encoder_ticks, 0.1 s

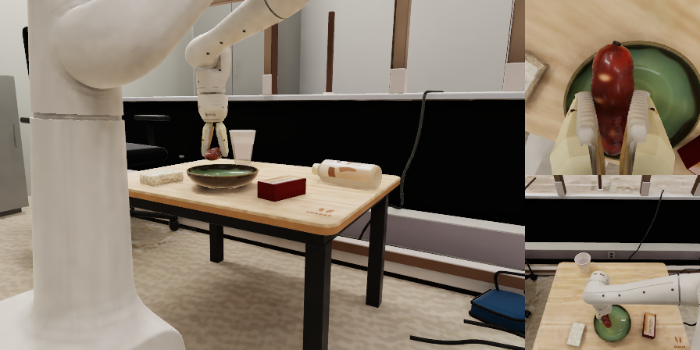R joints -11 42 73 103 -46 73 -129, 431 32 92, 0 0 -100, 46 -89 0, 42. Camera -415 -649 225, 84 51 -18, 52 -85 0
1926,2527,2878,3216,1524,2880,583,42

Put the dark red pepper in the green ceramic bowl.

1878,2519,2882,3253,1521,2856,566,0
